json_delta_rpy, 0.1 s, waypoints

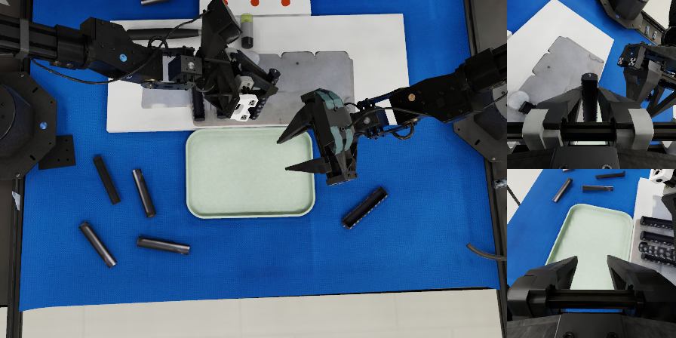R -87 -55 103, -17 81 -56, 97 23 3, 42. L 27 -23 126, 5 -85 -53, -85 -31 42, 18. Camera -268 10 925, 19 -1 -98, -4 -100 0

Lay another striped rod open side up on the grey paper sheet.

{"right": {"position": {"x": -31.7, "y": -15.6, "z": -14.7}, "rotation": {"roll": -13.7, "pitch": -3.7, "yaw": 6.2}}, "left": {"position": {"x": 12.7, "y": -20.2, "z": -18.3}, "rotation": {"roll": 10.6, "pitch": 6.5, "yaw": 7.2}, "grip": 0.06}}
